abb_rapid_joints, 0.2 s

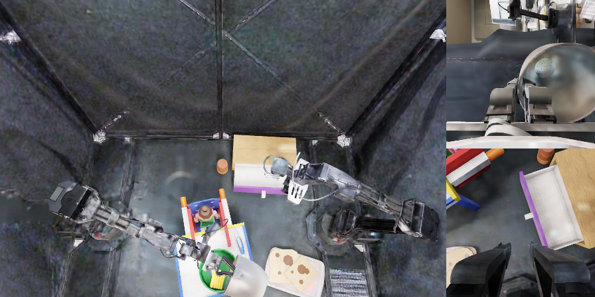R joints -22 -34 23 1 79 -2, 94 -233 277, 12 34 -93, 93 -36 -1, 19. L joints -19 2 18 0 -16 -89, -195 -69 328, -35 -93 -8, 2 8 -100, 5. Camera -231 -23 1260, 43 1 -90, 2 -100 0
T_ROB_R: MoveAbsJ [-22.1,-33.9,22.6,0.8,79.2,-1.7], vmax, fine, tool0;
T_ROB_R: g_MoveTo 18.7;
T_ROB_L: MoveAbsJ [-19.0,2.5,18.0,-0.3,-16.2,-89.0], vmax, fine, tool0;
T_ROB_L: g_MoveTo 4.8;

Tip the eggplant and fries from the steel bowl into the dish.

T_ROB_R: g_MoveTo 18.9;
T_ROB_L: MoveAbsJ [-19.3,5.4,7.3,-1.0,-1.2,-88.6], vmax, fine, tool0;
T_ROB_L: g_MoveTo 0.0;
